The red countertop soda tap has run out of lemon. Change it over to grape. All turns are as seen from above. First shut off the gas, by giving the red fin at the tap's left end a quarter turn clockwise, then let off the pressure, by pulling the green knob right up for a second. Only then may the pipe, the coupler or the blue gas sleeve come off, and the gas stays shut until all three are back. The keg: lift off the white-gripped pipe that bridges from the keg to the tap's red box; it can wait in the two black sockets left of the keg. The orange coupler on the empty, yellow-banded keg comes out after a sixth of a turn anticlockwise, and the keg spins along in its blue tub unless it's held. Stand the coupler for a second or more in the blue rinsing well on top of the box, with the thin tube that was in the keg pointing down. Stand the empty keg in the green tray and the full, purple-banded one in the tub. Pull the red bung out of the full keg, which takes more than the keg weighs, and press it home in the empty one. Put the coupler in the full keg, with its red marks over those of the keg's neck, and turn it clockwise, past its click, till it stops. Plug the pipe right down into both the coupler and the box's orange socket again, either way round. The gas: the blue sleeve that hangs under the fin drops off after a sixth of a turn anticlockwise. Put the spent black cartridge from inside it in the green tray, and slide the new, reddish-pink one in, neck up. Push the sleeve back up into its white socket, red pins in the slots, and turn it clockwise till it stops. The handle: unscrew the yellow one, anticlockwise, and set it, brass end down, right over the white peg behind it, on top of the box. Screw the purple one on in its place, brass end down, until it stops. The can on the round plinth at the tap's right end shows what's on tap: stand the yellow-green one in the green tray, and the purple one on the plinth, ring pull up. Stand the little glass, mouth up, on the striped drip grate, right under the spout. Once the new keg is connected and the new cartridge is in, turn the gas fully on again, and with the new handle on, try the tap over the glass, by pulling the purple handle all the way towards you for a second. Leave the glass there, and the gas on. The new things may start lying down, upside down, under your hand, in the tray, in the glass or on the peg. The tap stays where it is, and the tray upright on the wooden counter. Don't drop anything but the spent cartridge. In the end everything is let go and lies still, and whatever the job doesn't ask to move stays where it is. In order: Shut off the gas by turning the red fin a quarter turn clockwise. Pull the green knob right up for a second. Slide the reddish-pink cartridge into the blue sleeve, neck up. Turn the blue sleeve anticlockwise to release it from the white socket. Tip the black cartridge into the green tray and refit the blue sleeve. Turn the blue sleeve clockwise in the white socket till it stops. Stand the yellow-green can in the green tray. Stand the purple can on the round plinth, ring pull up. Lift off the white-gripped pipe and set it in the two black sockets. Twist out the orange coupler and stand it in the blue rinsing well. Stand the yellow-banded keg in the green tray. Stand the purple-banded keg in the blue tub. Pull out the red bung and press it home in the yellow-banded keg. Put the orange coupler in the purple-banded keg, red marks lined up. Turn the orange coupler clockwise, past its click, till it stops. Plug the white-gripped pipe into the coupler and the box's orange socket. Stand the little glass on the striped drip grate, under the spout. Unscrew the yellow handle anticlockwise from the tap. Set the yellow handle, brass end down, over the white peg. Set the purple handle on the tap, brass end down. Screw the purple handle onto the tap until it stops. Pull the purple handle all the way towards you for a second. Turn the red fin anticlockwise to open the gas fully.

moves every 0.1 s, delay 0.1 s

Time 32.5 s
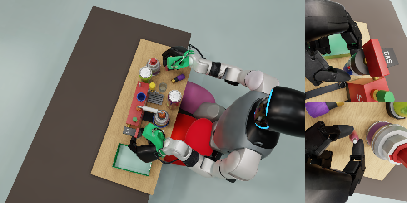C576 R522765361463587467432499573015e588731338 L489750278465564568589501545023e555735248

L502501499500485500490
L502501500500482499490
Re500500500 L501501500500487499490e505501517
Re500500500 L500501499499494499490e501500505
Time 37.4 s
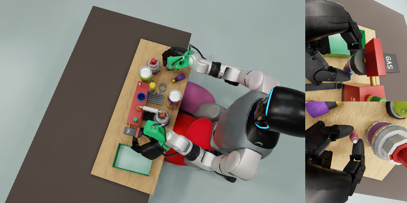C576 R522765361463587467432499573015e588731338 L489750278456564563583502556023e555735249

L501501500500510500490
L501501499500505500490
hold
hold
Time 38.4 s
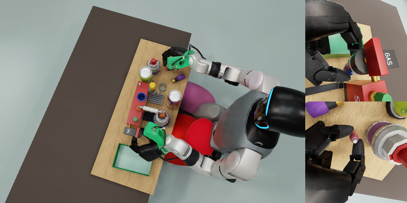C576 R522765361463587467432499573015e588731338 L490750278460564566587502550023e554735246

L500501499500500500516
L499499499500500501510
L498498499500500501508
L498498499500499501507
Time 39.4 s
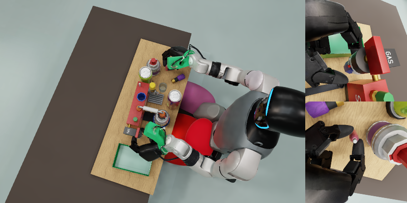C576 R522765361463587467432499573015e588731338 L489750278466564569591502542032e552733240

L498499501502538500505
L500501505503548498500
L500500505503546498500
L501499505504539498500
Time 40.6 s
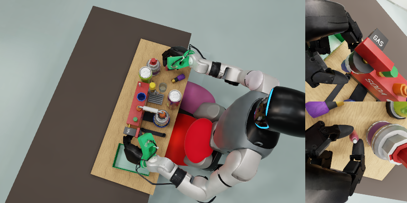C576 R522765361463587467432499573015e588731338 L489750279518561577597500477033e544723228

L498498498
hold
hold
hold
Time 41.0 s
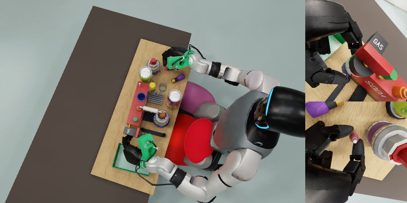C576 R522765361463587467432499573015e588731338 L489750279518561578598500478033e544723228

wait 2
L500500500500500500465
L500500500500500500465
L500500500500500500478
L500500500500500500480
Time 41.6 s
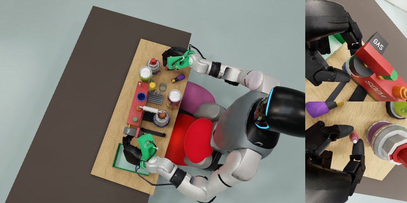C576 R522765361463587467432499573015e588731338 L489750279518561577598500478024e544723228

L500500500500500500480
L500500500500500500480
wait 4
L500500500500494500490
L500500500500488500490
L500500500500479500490
L501500500501474500490
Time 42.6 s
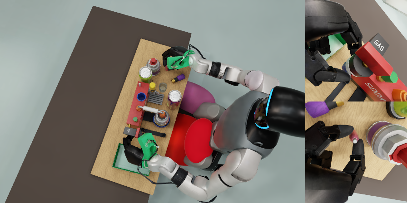C576 R522765361463587467432499573015e588731338 L489750279508561579599501490024e546725229

L501500500500475499490
L501500499500479499490
L501500499500488499490
L501500500500495500490
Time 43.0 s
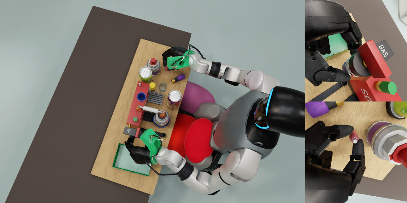C576 R522765361463587467432499573015e588731338 L489750278487561578599500516024e549729232

L501500501
hold
hold
hold
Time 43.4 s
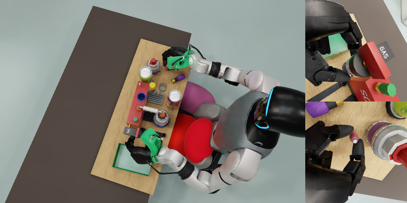C576 R522765361463587467432499573015e588731338 L489750278487561578599500517024e549729232

hold
hold
hold
hold
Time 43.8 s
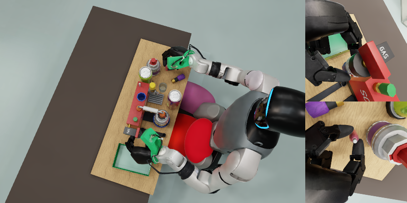C576 R522765361463587467432499573015e588731338 L489750278486561578599500517024e549730232

hold
L500504500
L500507500
L500509500
L500508499
L500505499
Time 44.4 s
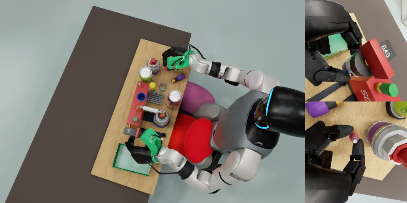C576 R522765361463587467432499573015e588731338 L489751279487561578599500517024e550730233

L500503499
L500503499
L500503499
L500502499
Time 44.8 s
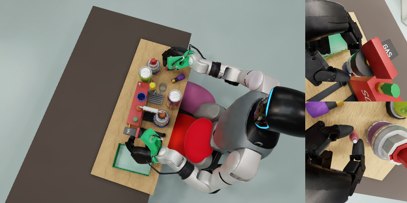C576 R522765361463587467432499573015e588731338 L489752279487561578599500517024e550730233

hold
hold
hold
L500505500
L500510500
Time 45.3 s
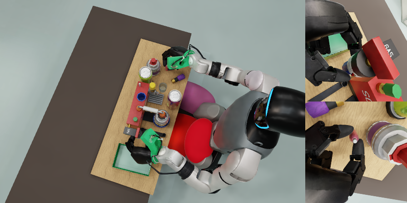C576 R522765361463587467432499573015e588731338 L489753278487561578599500517024e550730233

L500514500
L500514501
L500509501
L500504500
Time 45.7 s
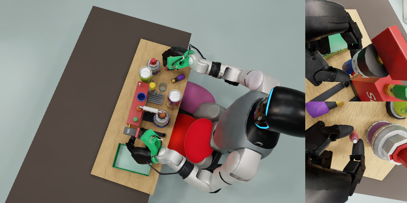C576 R522765361463587467432499573015e588731338 L489757278487561578599500517024e551731232

L500501486497500503490
L500501472494500505490
L497497455487498510490
L493490447484496515490
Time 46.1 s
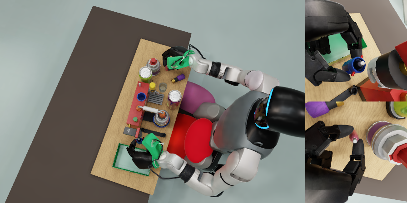C576 R522765361463587467432499573015e588731338 L489759269484567572598505517024e553729228

L487482443477491520490
L483475443472488524490
L478469446465484526490
L476468448461480527490
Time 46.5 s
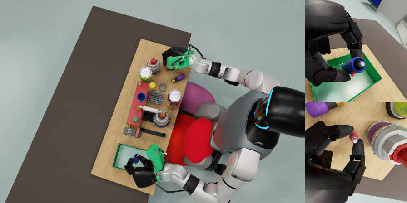C576 R522765361463587467432499573015e588731338 L484753249457579544590537522024e555726222

L475469454458479526490
L475471458456480525490
L476473463453481522490
L477474468451482520490
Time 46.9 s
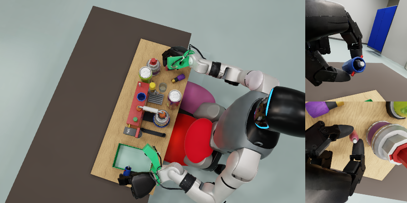C576 R522765361463587467432499573015e588731338 L473740234427567485566574509024e548724225

L480472486451488516490
L483470499450493513490
L489479506454501510490
L493491508458506508490
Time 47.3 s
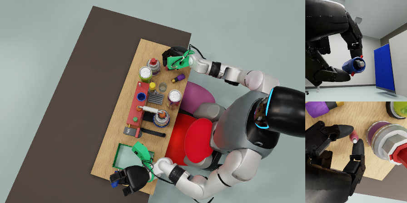C576 R522765361463587467432499573015e588731338 L467731234420540455555579473024e542722230

L495498510461510506490
L493498512462512505490
L493499514463513504490
L493500514463513503490
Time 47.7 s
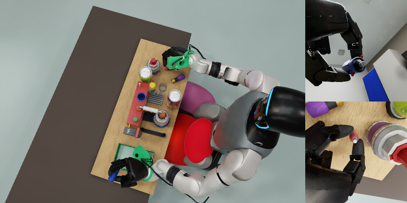C576 R522765361463587467432499573015e588731338 L465731239411514456543561434024e539721232

L494501514465513501490
L494502514466513500490
L496501507478508500490
L497499500489503500490
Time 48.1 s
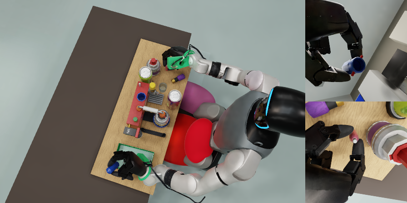C576 R522765361463587467432499573015e588731338 L463732246405499469529532410024e538719233

L498497496497500501490
L498496495
L498495495
L498495495
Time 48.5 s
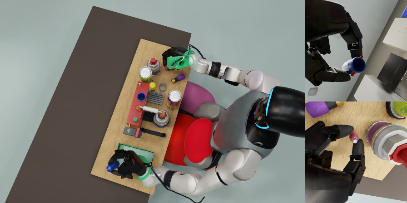C576 R522765361463587467432499573015e588731338 L463733246404499471527530409024e537719233

L498496495
L498497496
L499498497
hold
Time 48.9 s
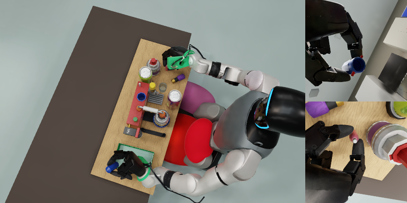C576 R522765361463587467432499573015e588731338 L463732245405497470528529409024e537718233

hold
hold
R500486495499497500490 L502491493511494501490
R499473490499494499490 L504482486521489501490
R498455482500490499490 L507484483533485500490
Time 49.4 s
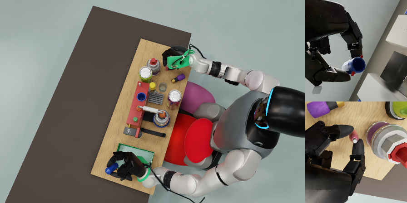C576 R522761360465587465430500571015e587730340 L463729242407500464534539414024e538718231

R496446477500488498490 L508491483539484500490
R494440473500487499490 L508497483542484498490
R494440471499486499490 L508498482542484497490
R495443470499486499490 L508497484541489493490
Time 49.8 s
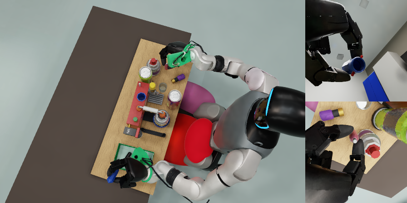C576 R519740351472587460419500559015e584723347 L466728235416524450550571450024e540718227

R495444470499486499490 L508498487539493489490
R494446468499486499490 L512493504533507478490
R493447468499485499490 L516489520529520469490
R492449467499484499490 L523485544526531465490
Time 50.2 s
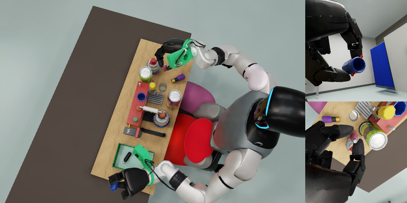C576 R516718340479588456409499542015e576709351 L470726231428560466568570479024e543714221

R492450468499484498490 L528487562526534464490
R490452467499483498490 L532485570523533467490
R489453466499481498490 L532483568520531469490
R489460459499476499490 L532482566518530471490
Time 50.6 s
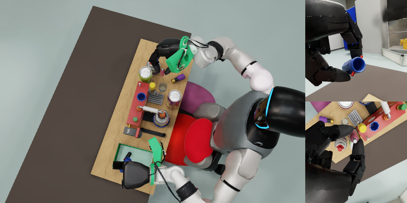C576 R512699327489588454402498519015e567696350 L480722252457590511583544466024e543703214

R489467454498472499490 L532484563517529472490e485499512
R491487458497473498490 L532486562516527472490e481504519
R494501466497477498490 L531486561515526472490
R497503482497487499490 L529488558514524471490
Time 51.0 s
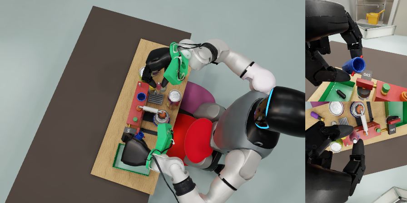C576 R510694311508587452401501485015e560690344 L491716276498593538580525445024e537702220

R498498493498495501490 L530494558513524469490
R498495500 L530498558513522468490
R498496500 L529498558514521468490
R498496501 L524500550512517472490
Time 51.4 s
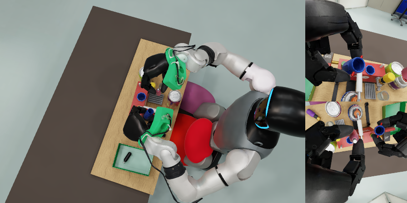C576 R509695309511587453402501480015e559691342 L502715298544577547567507426024e530704233

R498496501 L519501542511513476490
R499496501 L511500523506507487490
R499497500 L505499510503503495490
L502497502
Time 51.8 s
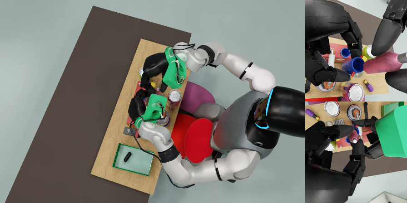C576 R509694310510587451402500480015e559691342 L507716308563562547560499420024e528706243

L502496502
L503496503
L503496503
L502497502
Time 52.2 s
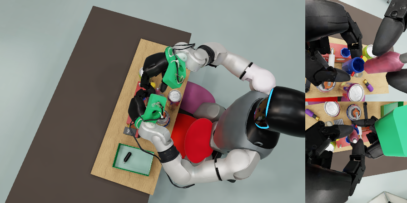C576 R509694309510587451402500480015e559691342 L507716309563562547560500420024e528706243

L502497501
L501498501
L501498501
hold
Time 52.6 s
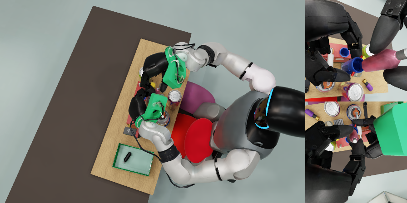C576 R509694309510587451402500480015e559691342 L508715309563562547559500419024e527706243

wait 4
R499503500499500501490
R497506499499500502490
R498506499
R499506499
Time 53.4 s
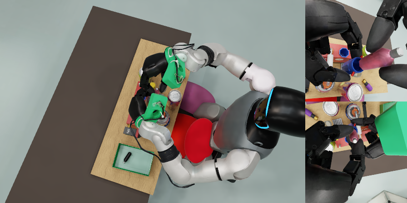C576 R508695309508586450402498481015e559692342 L508715309563562547559501420024e527706243

R500507500
R500508500
R500508500
R500508500
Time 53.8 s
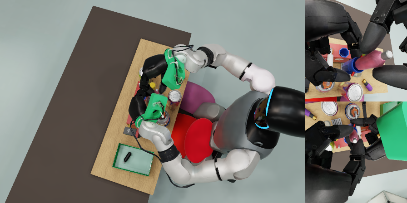C576 R508697309508586450402498481015e559694342 L508715309563562547559501420024e527706243

R500507501
R500508500
R500508500
R500508500
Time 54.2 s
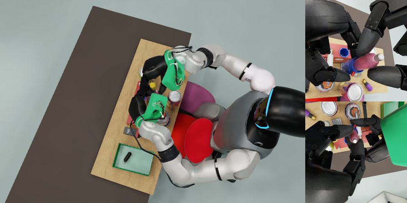C576 R508700309508586450402498481015e559696342 L508715309563562547559501420024e527706243

R501508500
R500509500
R500508500
R500505500
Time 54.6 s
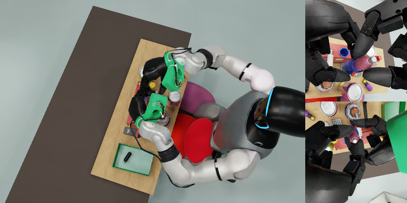C576 R508702309508586450402498481015e560697343 L508715309563562547559501420024e527706243

R501502500
hold
hold
hold
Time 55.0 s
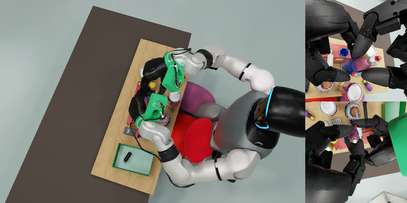C576 R508702309508586450402498481015e560698343 L508715309563562547559501420024e527706243

hold
hold
hold
R500501500500500501519 L509503490499497498490
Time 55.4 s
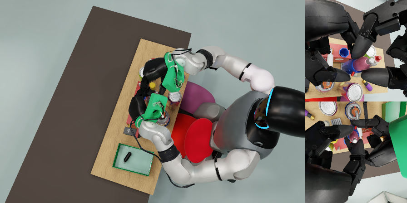C576 R508702309508586450402498481015e560698343 L508715309563562547559501420024e528707241

R500501500500500500519 L519506480498495497490
R499500501500500501515 L529514466496491496490
R499500502500500500510 L532520459495487497490
R499500501500500500508 L526528454494484498490
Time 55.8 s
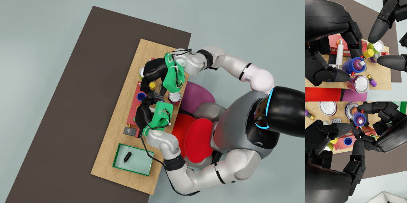C576 R508703309508587451402497480022e560698343 L516721298561561551568494427024e534711232

R500499500500500500506 L518532453495483500490
R500488500499500500505 L502538456496481503490
R500477500499500499505 L491540459497480506490
R501481519492502498505 L477542465498479508490
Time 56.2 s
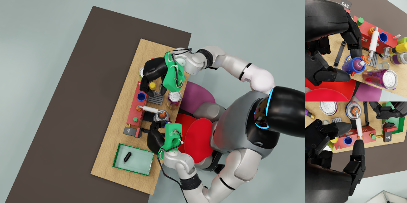C576 R508698310507586450402497480023e561698344 L519737280547564561584489448024e548718218

R502492536486503497505 L468544468498478509490
R503512545477507499505 L458546474499475509490
R503525542472509501505 L455547479500474508490
R507536535469515505505 L451542491502470506490
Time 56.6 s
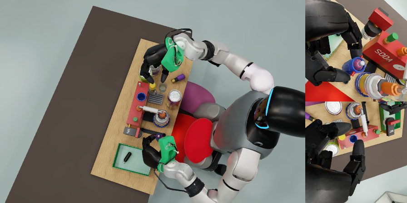C576 R509704324504572431400498491023e567704347 L505749274522565573596498472024e554723220

R511537530468520508505 L451538501503467504490
R523533524467525510505 L462522512503470501490
R531524523466528512505 L473510516502475499490
R541515518469528510505 L487504508500485498490
